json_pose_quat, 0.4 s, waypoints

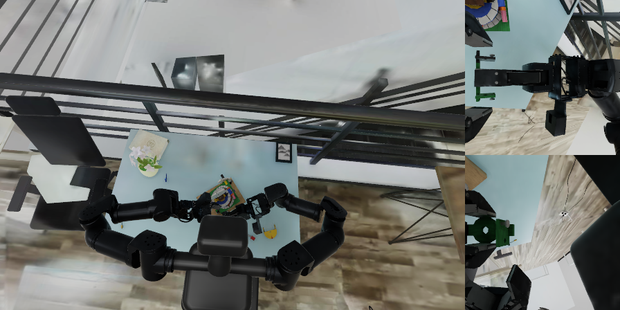R 180 -2 260, -39 85 -36, 22 47 86, 36. L 192 24 307, 0 -83 -56, -90 -25 36, 80. Camera 72 -22 1427, 37 1 -93, 8 -100 2
{"right": {"position": [0.180, -0.002, 0.260], "rotation": [0.228, 0.011, -0.826, -0.516], "gripper": 0.036}, "left": {"position": [0.192, 0.024, 0.307], "rotation": [0.397, 0.751, -0.466, 0.248], "gripper": 0.080}}

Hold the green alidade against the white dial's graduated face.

{"right": {"rotation": [0.227, 0.010, -0.825, -0.517], "gripper": 0.000}, "left": {"position": [0.193, 0.010, 0.297], "gripper": 0.082}}
